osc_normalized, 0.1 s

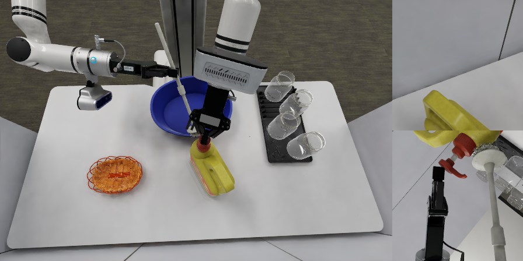R 363 -23 299, 13 99 -5, -76 7 -65, 15. L 516 47 247, 55 -20 -81, -35 -94 -1, 0. Camera 648 13 650, -36 3 -93, 4 100 2

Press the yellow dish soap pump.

[0.000, 0.000, 0.000, 0.000, 0.000, 0.000, 1.00, 0.007, -0.004, 0.032, 0.000, 0.000, 0.000, 1.00]
